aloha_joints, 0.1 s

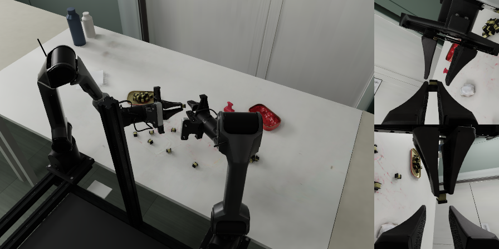R joints 29 102 -35 -37 -56 -62, 320 -2 152, 51 84 -19, 27 5 96, 34. L joints -49 97 -21 -8 -65 62, 294 31 163, 78 -62 -12, -36 -28 -89, 12. Camera -400 -388 925, 60 33 -72, 49 -87 0
[-0.847, 1.685, -0.364, -0.136, -1.136, 1.085, 0.12, 0.501, 1.789, -0.615, -0.650, -0.979, -1.081, 0.34]

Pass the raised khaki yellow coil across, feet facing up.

[-0.819, 1.646, -0.339, -0.085, -1.103, 0.536, 0.06, 0.501, 1.789, -0.615, -0.650, -0.979, -1.081, 0.34]
